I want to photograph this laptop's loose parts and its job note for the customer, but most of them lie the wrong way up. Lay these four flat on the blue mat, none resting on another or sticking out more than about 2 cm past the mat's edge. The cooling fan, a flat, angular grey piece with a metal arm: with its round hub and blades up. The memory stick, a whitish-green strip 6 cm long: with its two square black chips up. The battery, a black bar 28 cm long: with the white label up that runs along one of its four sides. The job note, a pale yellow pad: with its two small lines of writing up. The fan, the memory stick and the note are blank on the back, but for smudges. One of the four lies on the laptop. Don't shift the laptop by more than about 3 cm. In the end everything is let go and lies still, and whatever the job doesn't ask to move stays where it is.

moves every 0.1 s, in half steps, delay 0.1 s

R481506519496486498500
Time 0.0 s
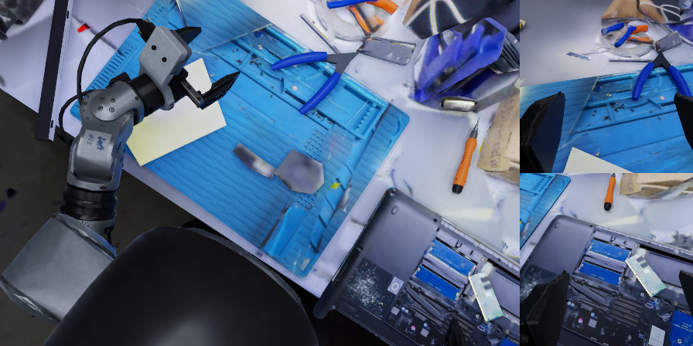C581 R570657227516558580598502479080e521642181 L487662320573532561565495425080e445652247

R465514537492470496500
R454518549490458493500
R450518554490456493500e524482482
R447518556490456493500e531480482
R444518558491454494500
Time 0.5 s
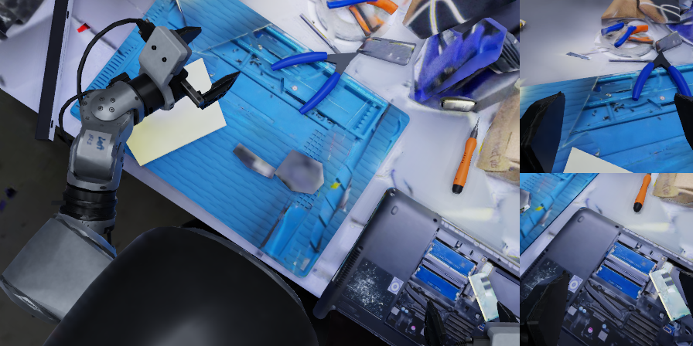C581 R563660235500563578600498501080e524641181 L487662320573532561565495425080e445652247

R441518558493456497500
R444518556492456496500
R447522553488458494500
R447524553488458494500e553492526
R445526550486458495500e554492533
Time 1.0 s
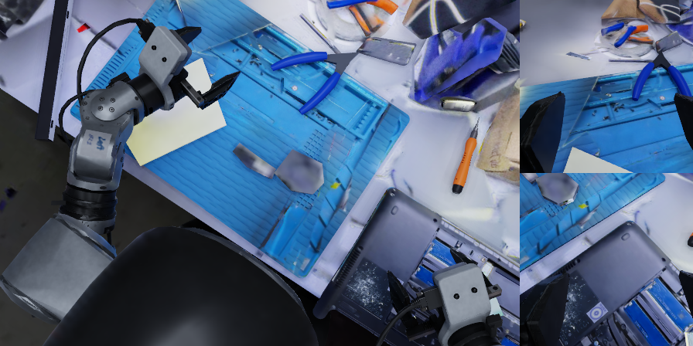C581 R552663248478568570594495535080e533640183 L487662320573532561565495425080e445652247

R440528551488458497500
R437528553489458498500
R444530553486460495500
R443530551486460495500
R442532550485460493500
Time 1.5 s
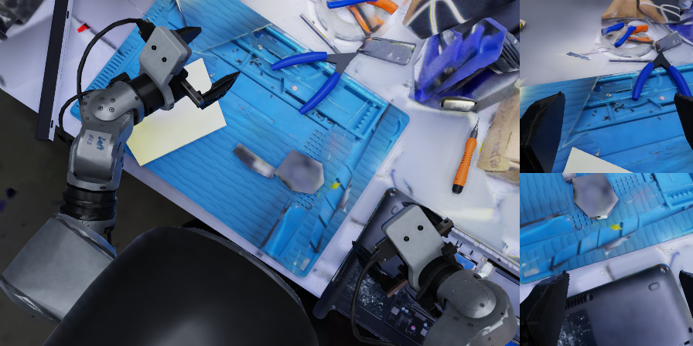C581 R540668261461574554577495563080e544640194 L487662320573532561565495425080e445652247

R461524531489472495500
R461524531489474495500
R460522534492474496500
R459518539494474495500e512492561
R465518530495478496500e509490550
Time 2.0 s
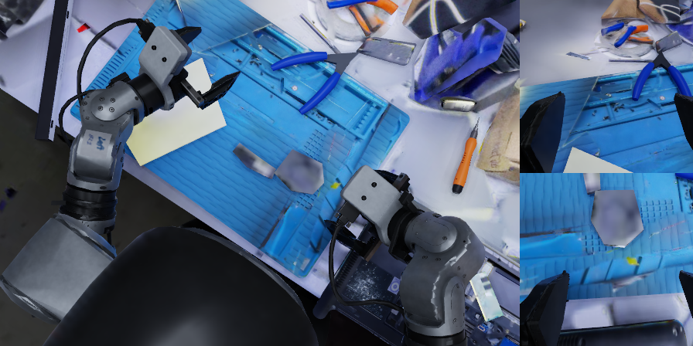C581 R530673270453579538561498580080e547640208 L487662320573532561565495425080e445652247

R469514525496482498500
R472508523497484500500
R478504521500486500500
R484502519500490500500
R487500517502492499500
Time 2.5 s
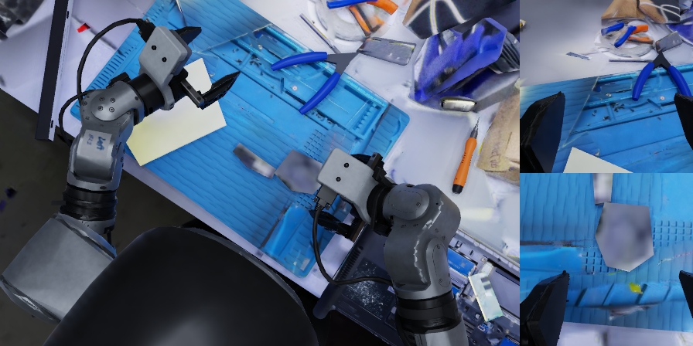C581 R524676274450582529551500586080e548639216 L487662320573532561565495425080e445652247

R487496517502492499500
R492496516502494499500
R490494517502494499500
R492496516502494499500
R492494516503494498500
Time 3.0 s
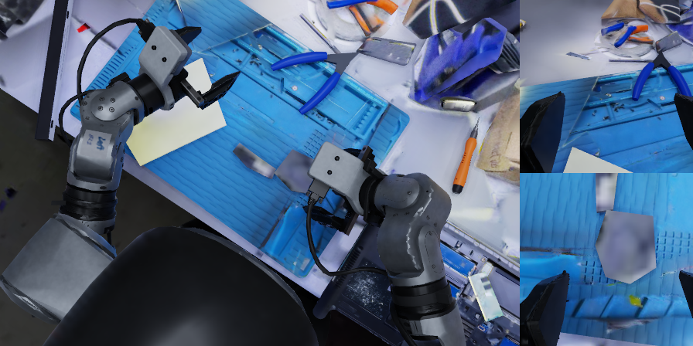C581 R522678276449582526547502588080e547639219 L487662320573532561565495425080e445652247

R495494514504496499500
R498492511
R501490512e507492507
R501490512e507492507
R499490508
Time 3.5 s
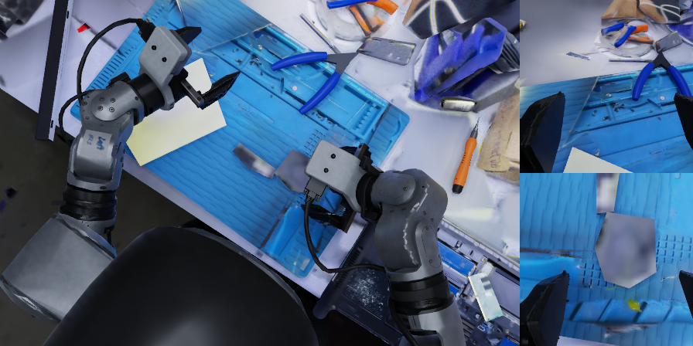C581 R521678277449583525546501589080e547638220 L487662320573532561565495425080e445652247

R496490508
R497490510
R497490510
R498490511
R500488510
R497488510
R497488510
R498488511
R492504516
R484518522506496501500
R480530527507494500500
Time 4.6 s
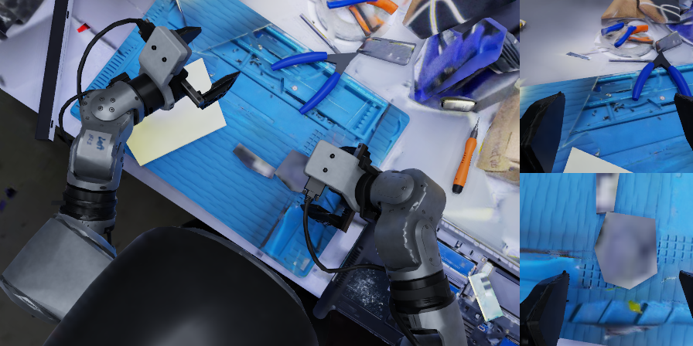C581 R520680277449582525546502589080e547638221 L487662320573532561565495425080e445652247

R480532527507494500500
R485522523506496498500
R491514519505498496500
R495508516505498496500
R492506516506498498500
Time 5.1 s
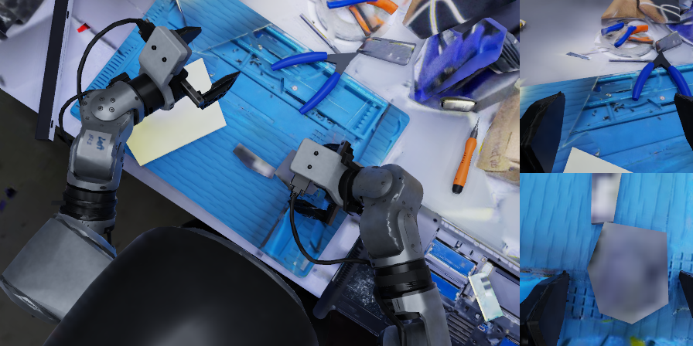C581 R517687279448582524544501590080e544640223 L487662320573532561565495425080e445652247

R495500514
R498500514
R497500512504500499460
R497500512504500499460
R495498504500498500460
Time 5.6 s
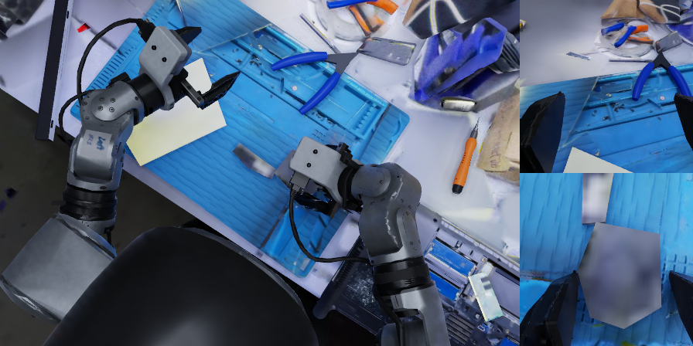C581 R517687281449582526544498590061e543640224 L487662320573532561565495425080e445652247

R495498504500500500460
R495498504500500500460
R495498504500500500460
R495498504
R495498504
R495474504
R495450504
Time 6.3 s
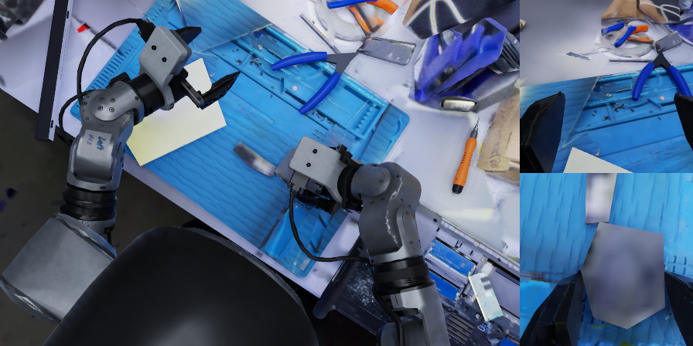C581 R517687281449582526544499590058e543640224 L487662320573532561565495425080e445652247

R494428505
R498420511
R499442513
R497466512
R498482511
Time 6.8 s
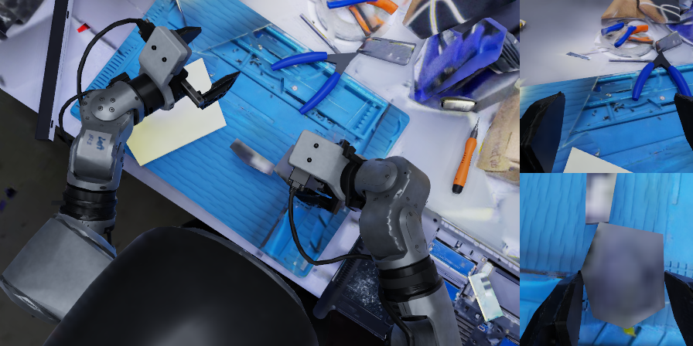C581 R516677280449582524543500590058e546638224 L487662320573532561565495425080e445652247

R499484513
R499484513506498501490
R499484513
R499484513
R499484513
R499486513
R499486513
R499486513
R499486513
R499486513
R500488510
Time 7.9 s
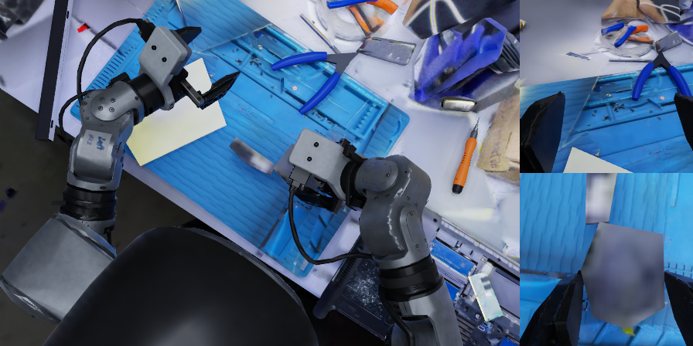C581 R516676281449582525543500590058e546638225 L487662320573532561565495425080e445652247

R499492506
R498496504
R498496501
hold
hold
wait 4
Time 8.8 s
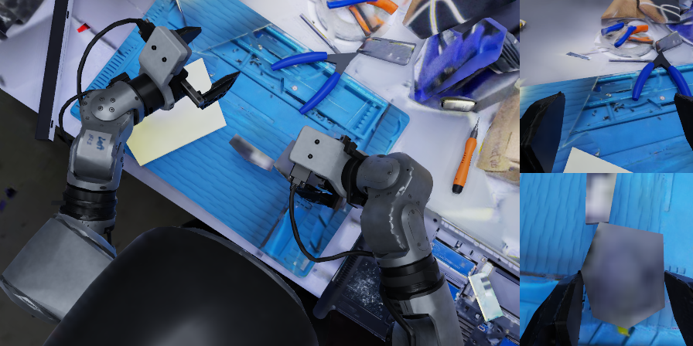C581 R516675281448582526543499590057e546638225 L487662320573532561565495425080e445652247

hold
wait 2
R502494496502504513490 L501490492497512492460
R504486492504506529490 L503480483495524484460
R503480490505508541490 L505470476494532477473
R501478492505508544490 L506466474492534476492
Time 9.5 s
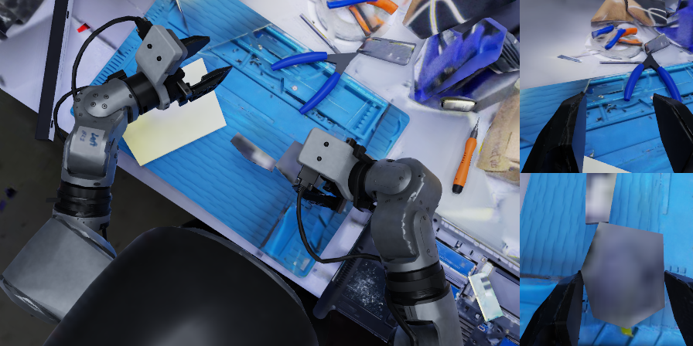C581 R517674281441576528545502589057e546639223 L487661318579529554558491419045e443652248

R503476493506510542490 L509462471492534476500
R503474493506510542490 L509458469491534474500
R499470496506510542490 L511454465490534475500
R498468497506510545490 L510454463488534477500
R493466497506510545490 L513452461487534475500
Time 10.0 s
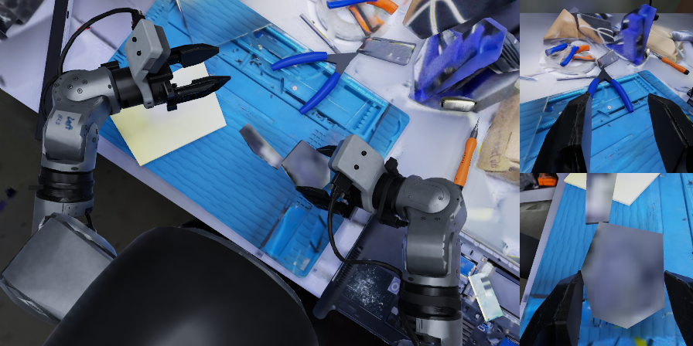C581 R517669279423553536550514586057e545641217 L490653311594518530533478408041e440650252

R493466497506510545490 L513452461485534476500
R493462500505510544490e498504487 L515450459484534477500
R491460501505510544490e499502488 L514450458482534479500
R487458502503510545490 L517450455482534479500
R481458501504510546490 L517448455482534479500
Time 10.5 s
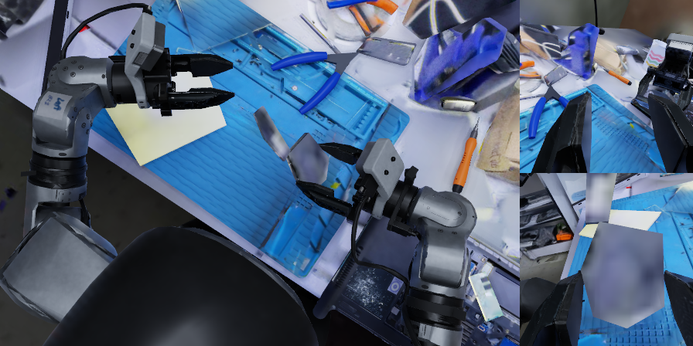C581 R516661280414525544550526582057e543642215 L493643302600504503504464407041e438649257

R484452505503512545490 L520448456480534480500
R485450503503512545490 L520450456479534481500
R484444505502512543490 L520452456477534482500e497490527
R481440504503512545490 L519454459475534483500e497488527
R482450503501508536490 L515464469479528488500
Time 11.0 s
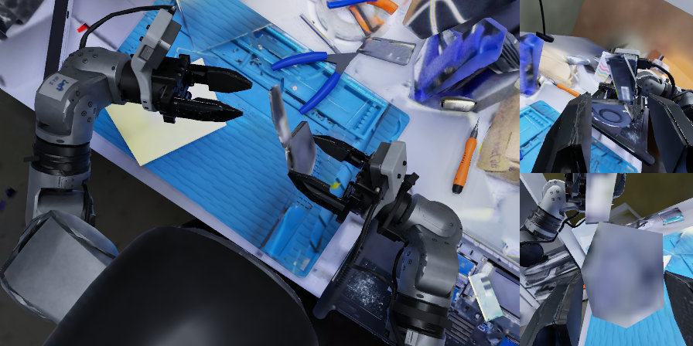C581 R512650281415496553547540579057e539645213 L498633292597489479477452415041e439648262

R486462501500506524490 L510474483483518490500
R489476498499504516490 L505484489490512493500
R488482497498502514490 L503486493491508494500
R489486498499502513490 L504488495494508495500
R489488498498500511490 L502488496494508495500
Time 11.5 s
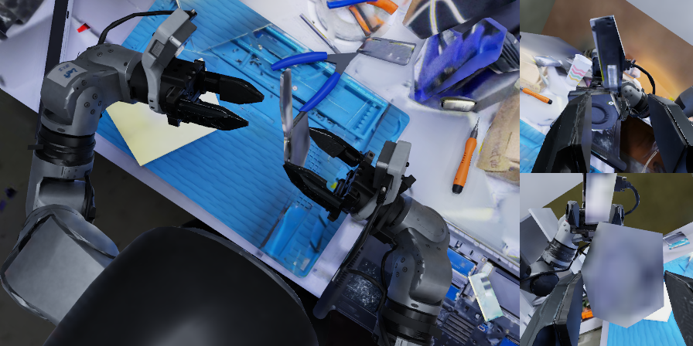C581 R510643282420483557545546577057e536647212 L500629288593482469464446424041e439647265

R490488497500500510490 L502488496495506496500
R490488497500500510490 L502488496495506496500e493492507
R490488497500500510490 L503488498495506496500e491492509
R490494497499500508490 L502490499496504495500
R492498496499500506490 L500492503
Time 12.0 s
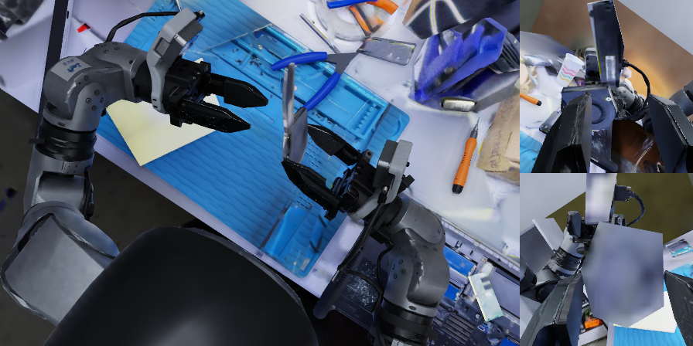C581 R510640282421479558543548576057e534647212 L501628287592480465460444427041e439646266

R492500496 L498492504
R492500496 L498494504
R492502496 L498494504
R492502496 L498494504
R492502496 L498494504
R492502496 L498494504
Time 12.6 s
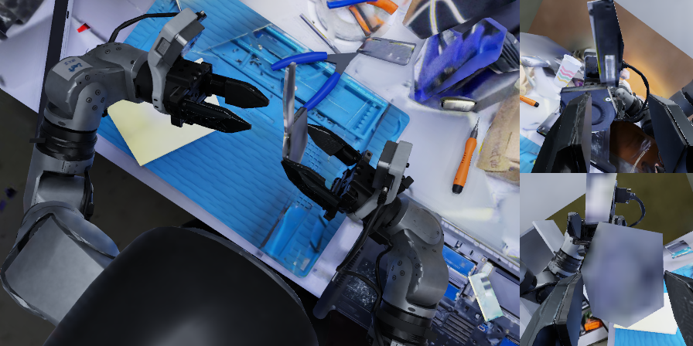C581 R510640282422478559544548576057e534647211 L501627287591479465459444428041e439646266

R492502496 L500496503
R492502496 L500496503
R492500496
R493500497
hold
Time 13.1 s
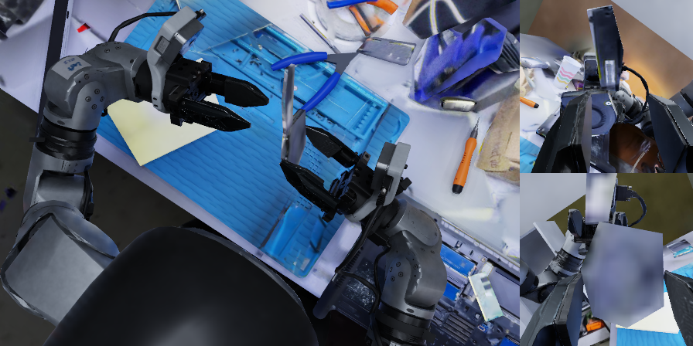C581 R509640282422478558543549576057e534648211 L501627287591478465459444428041e439646266

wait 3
L512500499496500498500
L522500499492500496500
L522500496492500496500
L520500493
L519498491
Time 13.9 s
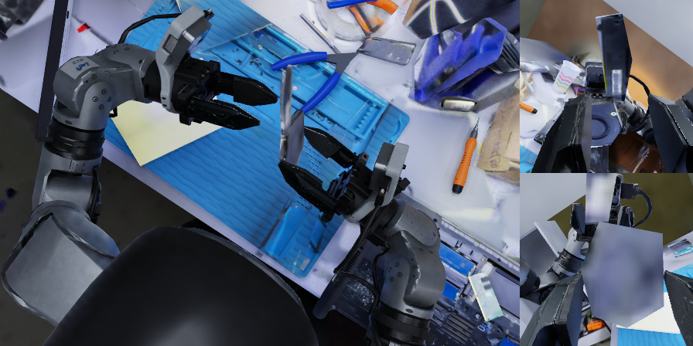C581 R509640282422478558543549576057e534648211 L503627287591475467459443429041e441647266

L519496489
L517496490
L517496490
L517496490
L513498491
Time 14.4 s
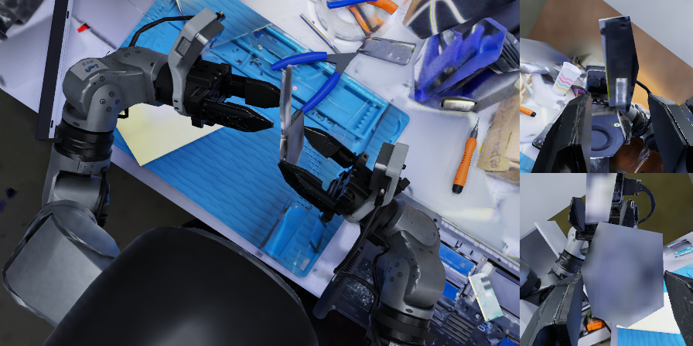C581 R509640282422478558543549576057e534648211 L507626287591475468459442429041e443648267

L509498491
L505500494
L503498493500502500460
L504498495500502500460
L504498495500502497473
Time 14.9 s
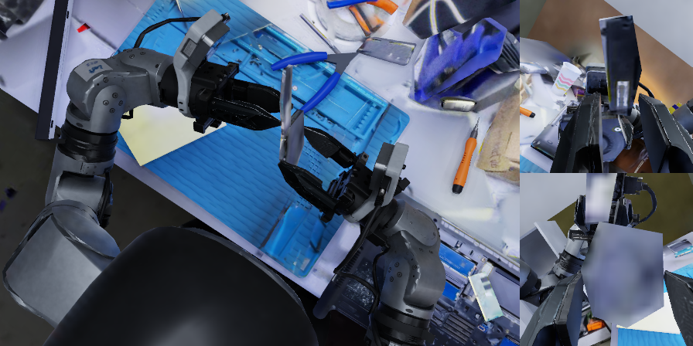C581 R509640282422478558543549576057e534648211 L508626286591476467459442429023e444648267

L502500496500502497481
L502500496500502500481
L502500496500502500481
L502500496
L502500496
L502500496
L502500496
L502500496
L502500496
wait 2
R500500500500498500523
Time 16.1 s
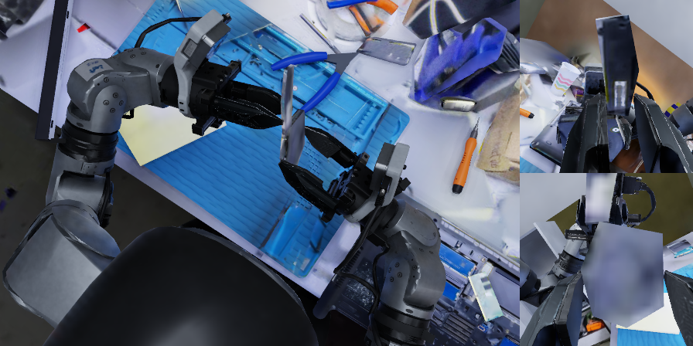C581 R509640282422477558543549576057e534648211 L508626286591475467459442429019e444648267

R500500500500498500523
R501500502500500500519
R504504505 L498500504
R504504505 L498500504
R504504505 L498500504
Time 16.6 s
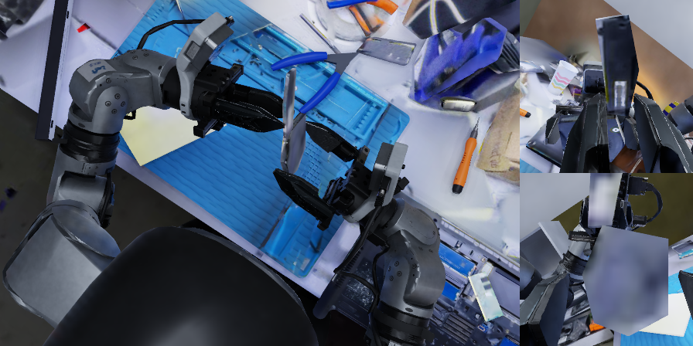C581 R508640281421476557541549577079e534648211 L508626285591475466458442430019e445648267

R504504505 L498500504
R504504505 L498500504
R504502505 L498500504
R525508490 L500502503
R544514475
R559516465 L498514511513500511490
R563514464 L494528519524502522490
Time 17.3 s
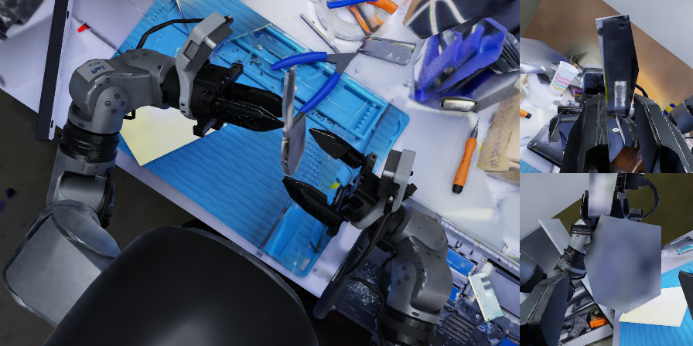C581 R512641278420477556541549577079e535647209 L508626285591476466458443429019e444647267

R558516468495508494500 L492540523530504530490
R552520472492512486500 L492542523531504532490
R549520472490514480500 L492544526532504531490
R547518473489514478500 L493542527534506533490
R547520473488514477500 L491544529534506533490
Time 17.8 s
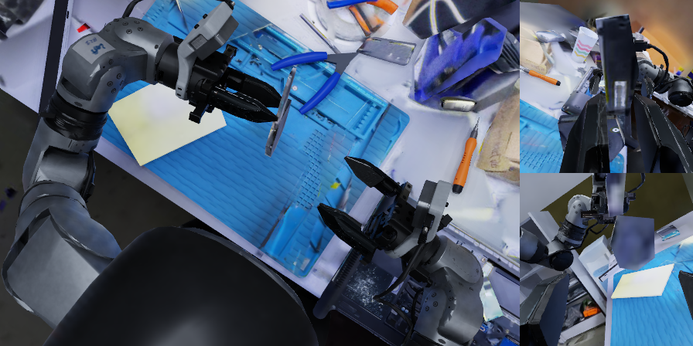C581 R522646271422486561548549573079e539644202 L507634289591504459466452419019e440641274

R548524475487516475500 L490544530534504533490
R550526474488516474500 L488546531532504531490
R552526472488516474500e522472462 L489544533534506533490
R554524473488516474500e522470462 L487544534534506533490
R553520471490514475500 L487544537534506533490
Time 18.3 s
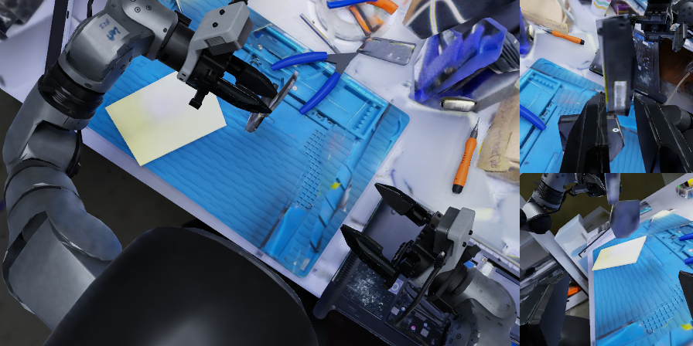C581 R532651264426506567562547563079e543640194 L505643294584536458470465411019e438634281

R549518472491514477500 L487546537532506534490e496460525
R558520470490514475500 L487546539534508533490e499460526
R559524469489514471500 L484546539534508533490
R561524468489514471500 L485546541534508533490
R561526465487514472500 L481546546535508534490
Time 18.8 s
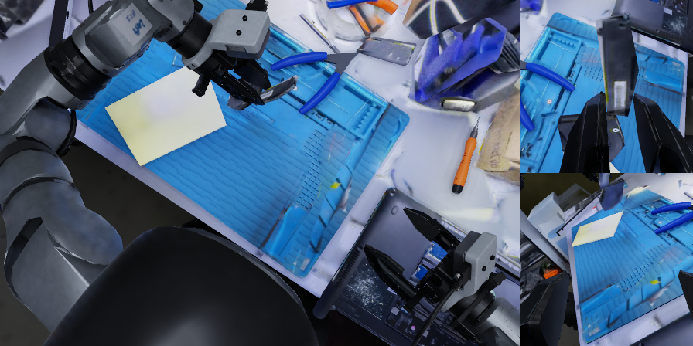C581 R540656257433523571572541555079e545635188 L503653300568564463469479407019e439627286

R563524464487514472500 L480544547535508534490
R565526463487514472500 L478544551533508535490
R566524462489514471500 L476542552533510535490
R569524462488514469500 L474544556532510534490
R569524459486514471500e510470480 L476544555532512534490
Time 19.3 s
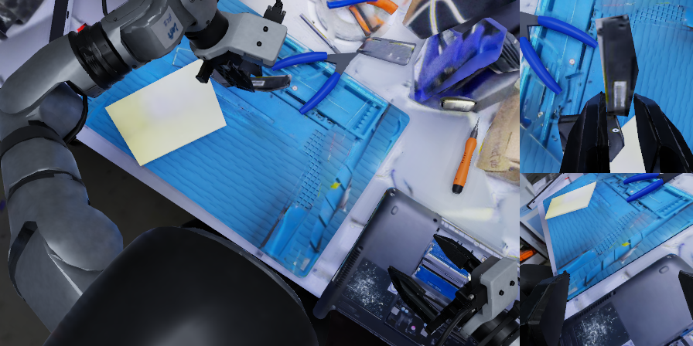C581 R551661250443540572582533547079e546631184 L499663308545585474463492407019e443623290

R571524458486514471500e510470483 L474544559530512535490e527482517
R571524458486512471500 L471540563530512535490e529480516
R568524458487512472500 L465544565529514536490
R573526454486512471500 L463542569529514536490
R576524452485512469500 L464536573529516536490
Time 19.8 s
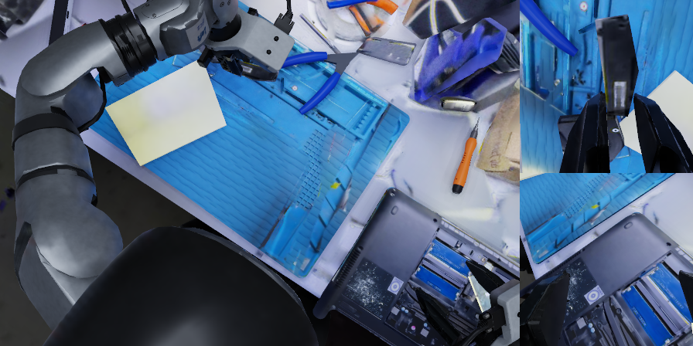C581 R561666243454554570589523540079e548627181 L494672317522597486454498411019e449621293

R578522451485510469500 L460534578529514536490
R559512465491508477500 L469518560520508525490
R555512467492508479500 L472520550516506518490
R555508470492508479500 L477522544513504515490
R557510466489508478500 L482524543514504512490
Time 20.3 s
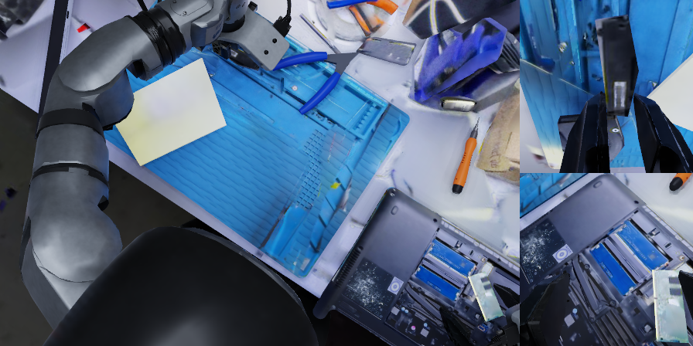C581 R572672235467566567593512534079e548626181 L488681327498600499443498418019e458622294

R544504475493506483500 L483510535511500509490
R541502478494506485500 L486506525508500504490
R539502479494506485500 L494506519507500503490
R541502478494506485500 L497506517506498501490
R536500479495506486500 L496504515506498501490
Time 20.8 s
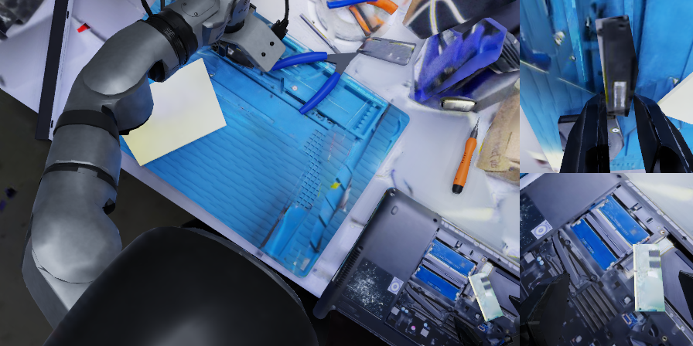C581 R577674231473571564594507532079e549625182 L486686330493600501441497419019e463623293

R533500481495506489500 L496500515506498501490
R531498482495504489500e510484500 L496500515506498501490
R530498483495504489500e510484500 L498500514
R527498483496504491500 L496500515506498501490
R526498488499506491500 L496502515507498500490
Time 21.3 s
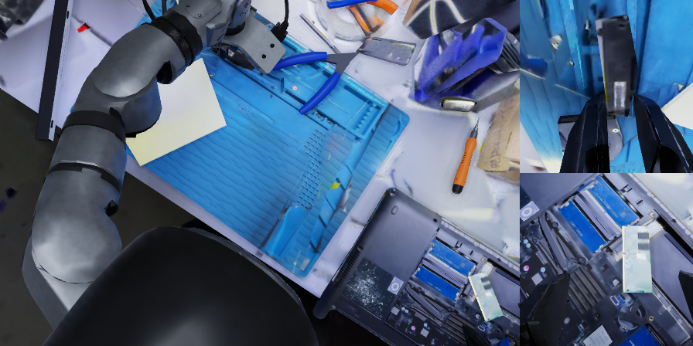C581 R580675228476575562595504532079e551624182 L486688330493600501441497419019e466624293

R526496488499506491500 L498502514507498500490
R522494489500506493500 L498502514507498500490
R520494490498504494500 L497502512506498501490
R519494491498504494500 L498500511
R517494490498504494500 L497500512507500500490
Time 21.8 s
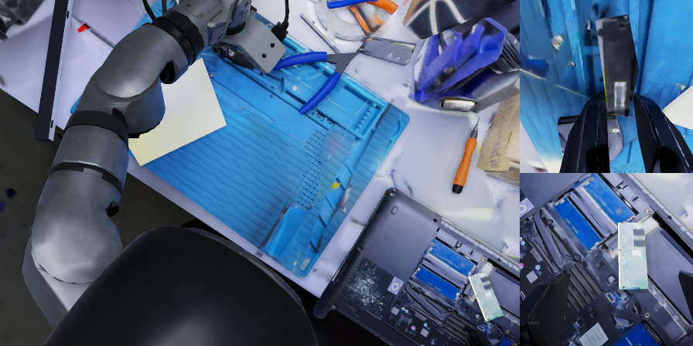C581 R581676228477575562595503531079e551624183 L486688331493600501441497419019e466624292

R517494490498504494500 L497500512507500500490
R517494490498504494500 L497500512507498500490
R517494490498504494500 L497500512
R517494490498504494500 L497500512
R517494490498504494500 L495500511
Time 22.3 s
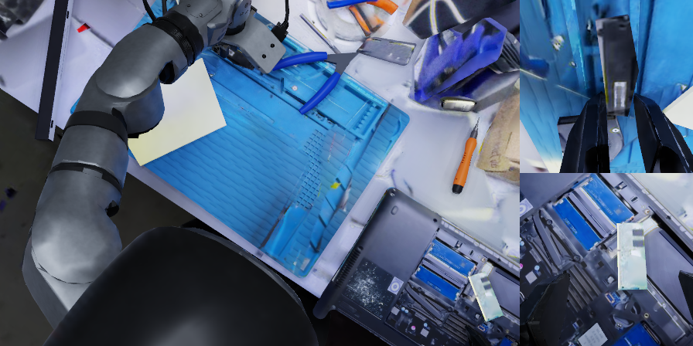C581 R582675228478575562595503531079e551624183 L487688331493600502441497420019e466624292

R514496492498504494500 L498500511
R511496495 L498500511
R506498498 L497500512
R504498499 L498500511
R504498499 L498500511
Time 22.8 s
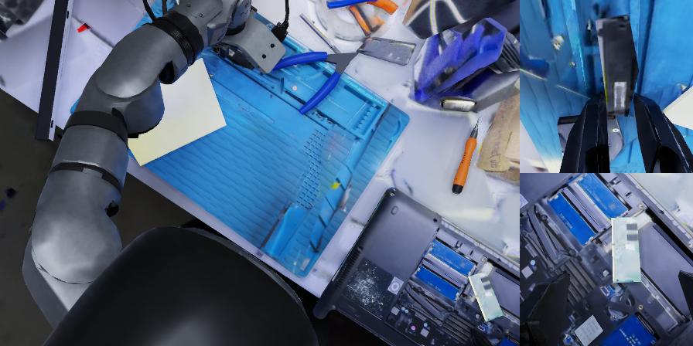C581 R583675227480576562595501530079e551624182 L487688331493600502441497420019e466624292

L498500511
L497500512
L497500512
L495500511
L498500511
L497500512
L495500511
L498500511
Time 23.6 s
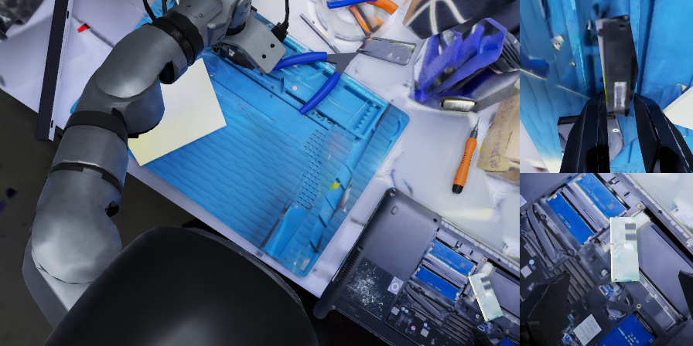C581 R583675227480576562595501530079e551624183 L487688331493600502441497420019e466624292

R499524516500498500469 L497500512504498499518
R499550533500496500468 L498500511504498499518
R494546526500496500481 L498500511506498498515
R491534504 L505470516512498496540
R490520497 L503440518512498496540
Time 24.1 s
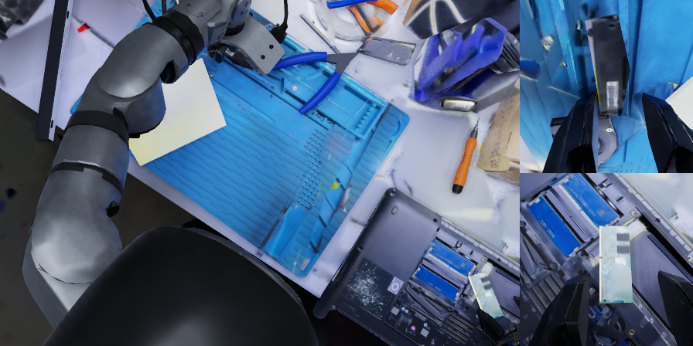C581 R584680232481576562595499530048e552627188 L486688331492600501441496420039e466623293

R491516501 L497440507503498500534
R491514504 L510442503501492487515
R492514506 L509436509502480476505
R490516507 L505432511504472468500
R491516509 L506442508500470463500
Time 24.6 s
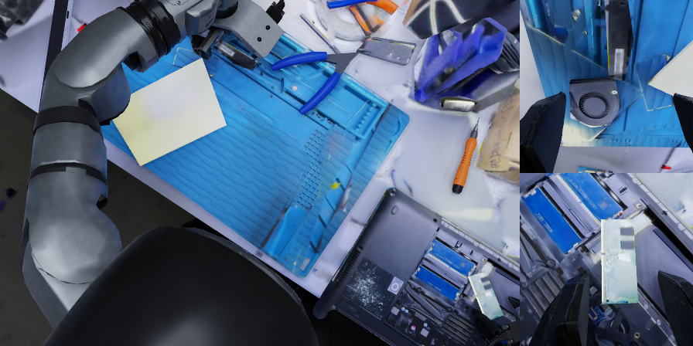C581 R584682232481576562595499530048e552628189 L485676332499600504445503416078e457619294

R491512504 L501444512500468463500
R490510503 L503440515501468460500
R490510500498496504460 L507436517501468460500
R490508500498498504460 L507432517499466461500
R490508500500498503466 L506450515500476473500
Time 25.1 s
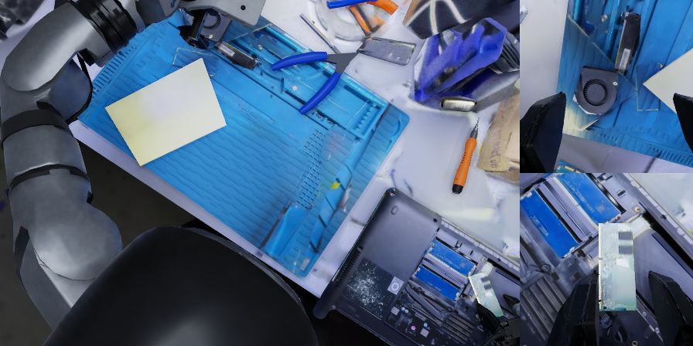C581 R584683233481576562595499531030e552629189 L485665333523597504467512406078e447616293

R489510498500498503476 L505470511501488484500
R489490498498498504476 L501484512503494493500
R489474498498498504476 L497488512504494495500
R491462501 L497488512505494496500
R495468511 L497488512505494496500
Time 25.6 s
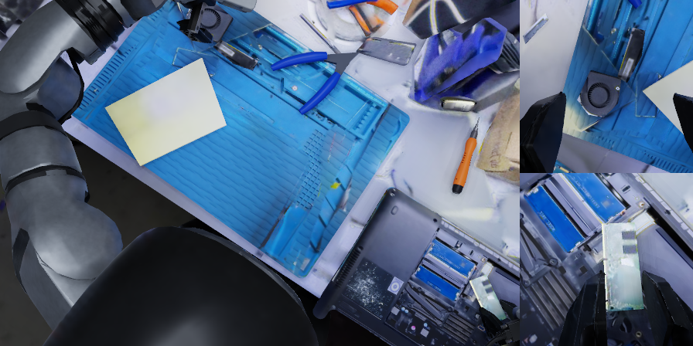C581 R584681231480577560595500531026e552627188 L486662333530595504473513404078e445615293

R494472509 L497488512505494496500
R494476505 L495490514503494498500
R495474504 L495490514503494498500
R495478506 L497490512503496498500
R495482506 L498488511505496496500
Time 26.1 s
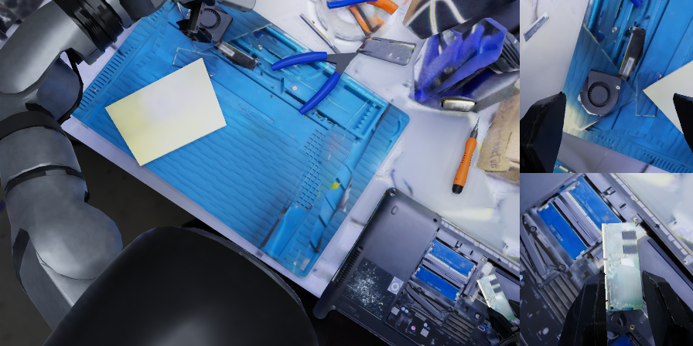C581 R584676232480577561595500531026e552625185 L486662333530595505474513404078e445615293

R496484505 L498488511505496496500e497488502
R496486505 L498488511505496496500e497486502
R495486504 L497490512503494498500
R495486504 L498490511
R495490504 L499488513503496498500
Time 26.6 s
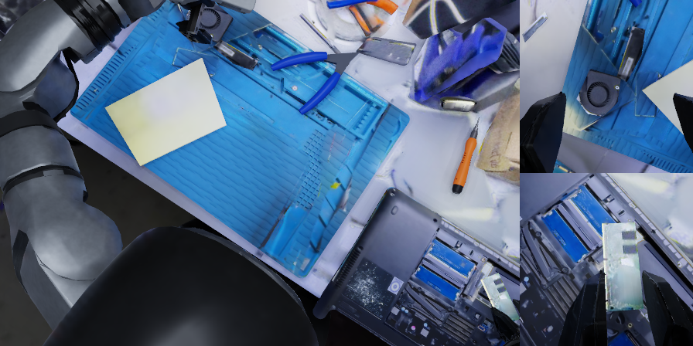C581 R584673232480577561595500531026e552623184 L486662333530595505474513404078e444614293

R497494502 L499486513504496495500
R497496502 L498486514504496495500
R497498502 L501488512504496495500
R497498502 L498488514505494496500
R497498502 L498488514505494496500
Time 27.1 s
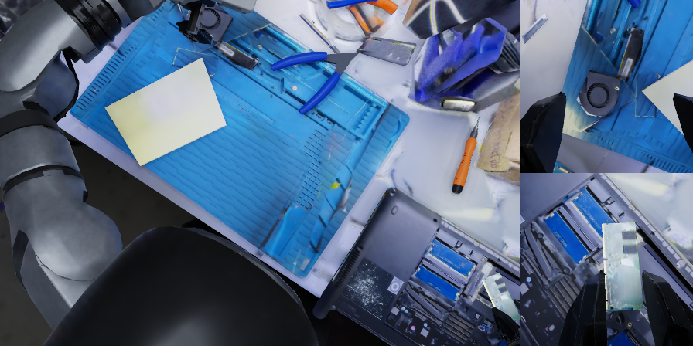C581 R584672232480577561595500531026e552623184 L486662333530595504473513404078e444614293

R497498502 L498488514503496498500
R497498502 L498488514503496498500
R497498502 L498488514503494498500
R497498502 L499488513505496496500
L499488513505496496500
